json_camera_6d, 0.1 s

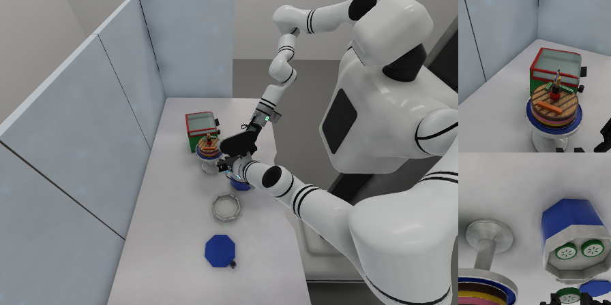R 35 18 753, -46 86 21, 75 50 -42, 29. L -17 27 697, -37 -11 92, 87 -38 31, 16. Camera 730, 0 -64 -77
{"right": {"position": [0.035, 0.018, 0.753], "rotation": [0.471, 0.038, 0.881, 0.754, 0.501, -0.424], "gripper": 0.029}, "left": {"position": [-0.017, 0.027, 0.697], "rotation": [-0.313, -0.920, -0.237, 0.873, -0.377, 0.309], "gripper": 0.016}}

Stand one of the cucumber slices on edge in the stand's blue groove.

{"right": {"position": [0.006, -0.039, 0.755], "rotation": [0.500, 0.066, 0.864, 0.707, 0.545, -0.451], "gripper": 0.019}, "left": {"position": [-0.017, 0.027, 0.697], "rotation": [-0.313, -0.920, -0.237, 0.873, -0.377, 0.309], "gripper": 0.015}}
